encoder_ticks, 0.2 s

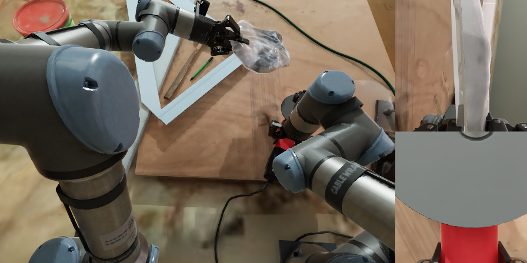R joints -60 -83 -139 -49 90 54, 360 -249 57, -1 0 -100, -40 -92 0, 55. L joints -92 -121 -93 -62 19 -2, 622 -102 216, -6 -94 -33, 10 -33 94, 21. Camera 71 -3 752, 42 4 -91, 5 -100 -2
1371,1109,472,1488,3074,2659,55,1002,676,993,1342,2269,2026,21

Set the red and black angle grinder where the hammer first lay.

1369,1101,466,1503,3073,2657,15,1002,676,993,1342,2269,2026,0
